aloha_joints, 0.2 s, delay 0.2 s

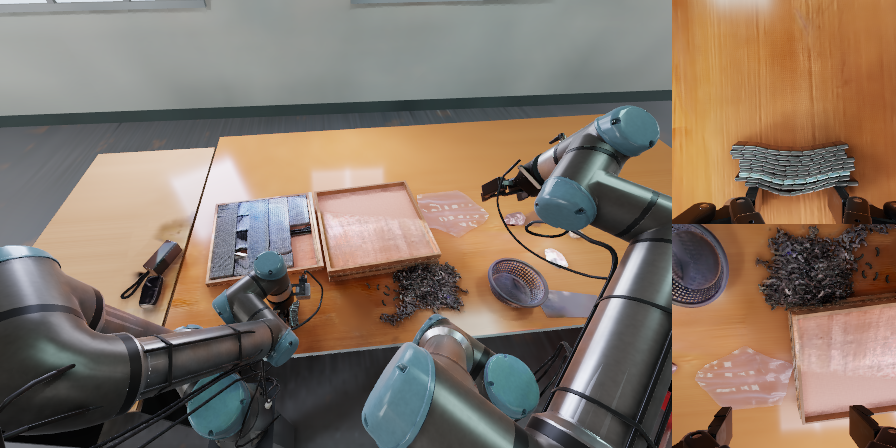R joints 46 -126 111 -94 -70 -41, 375 -365 412, 46 4 -89, 0 100 4, 87. L joints 43 -100 154 -144 -90 -138, 274 213 10, 0 0 -100, -100 -1 0, 55. Camera -118 69 925, 64 -3 -76, -6 -100 -1
[0.747, -1.744, 2.684, -2.509, -1.567, -2.400, 0.62, 0.796, -2.196, 1.943, -1.641, -1.217, -0.712, 1.00]

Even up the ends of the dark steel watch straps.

[0.695, -1.828, 2.732, -2.518, -1.514, -2.452, 0.62, 0.796, -2.196, 1.943, -1.641, -1.217, -0.712, 1.00]
